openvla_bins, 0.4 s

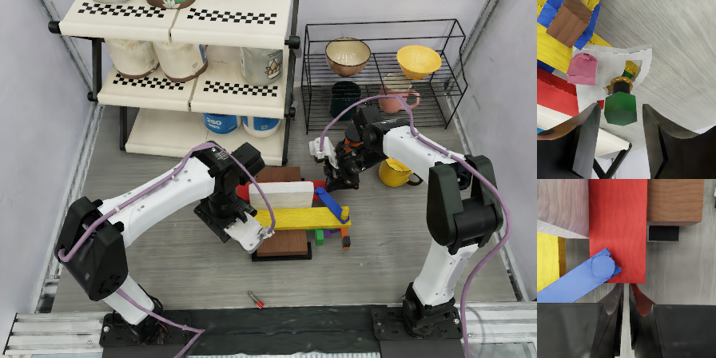R 152 18 1009, -69 41 60, -3 -84 54, 5. L -117 85 919, 0 54 84, -70 60 -38, 43. Camera 953, -1 -53 -85

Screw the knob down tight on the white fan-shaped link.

128 128 128 128 128 128 13 129 114 107 128 128 128 106
